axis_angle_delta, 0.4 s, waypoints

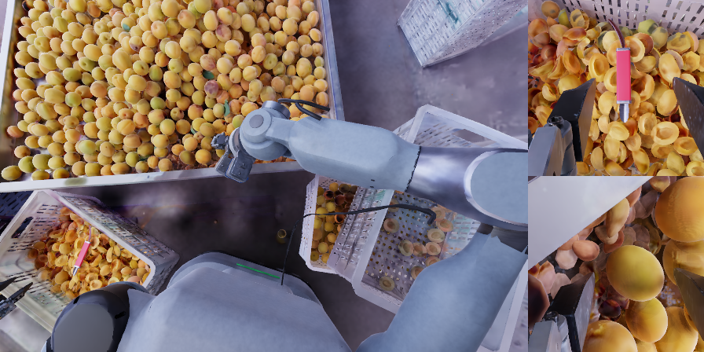R 371 205 435, 3 45 -89, 10 89 45, 54. L -152 638 402, 54 0 -84, 1 -100 0, 50. Camera 209 29 1146, 17 5 -98, 29 -96 0

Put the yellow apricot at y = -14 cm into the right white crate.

right position: 0.1 0.5 -0.7; rotation: -0.73 0.68 -0.04 0.6; gripper: 4.5
left position: 0.0 0.0 0.0; gripper: 5.0
